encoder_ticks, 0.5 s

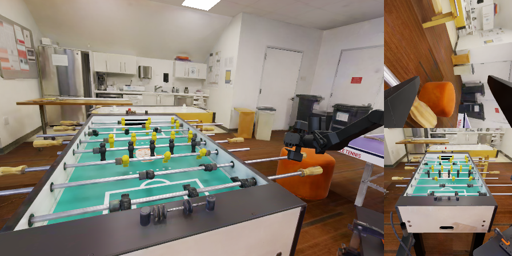R joints -46 139 96 27 2 -77, 463 -487 174, 65 -71 -28, 3 -35 94, 82. Camera 338 507 431, 58 -78 -25, -79 -61 6
1525,3634,3142,2354,2066,1168,82

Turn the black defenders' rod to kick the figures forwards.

1714,3506,3067,2184,2198,1520,84
